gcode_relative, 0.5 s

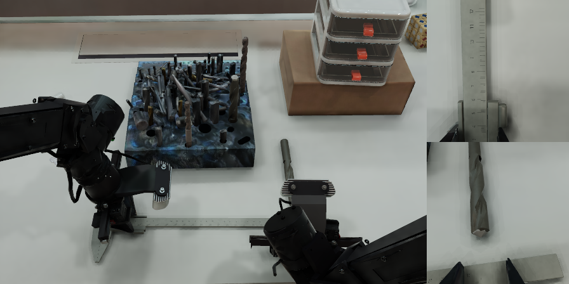R 312 -154 14, 82 -8 -57, -10 -100 1, 33. L 326 128 14, -3 -30 -95, -100 4 2, 29. Camera -124 13 718, 66 -4 -75, -5 -100 1

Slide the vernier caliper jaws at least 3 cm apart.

T1 G91 G1 X-0.1 Y-1.7 Z-0.5 A-0.1 B0.2 C0.1 S33.7
T2 G91 G1 X-0.7 Y-24.4 Z0.5 A0.0 B0.0 C0.0 S18.4
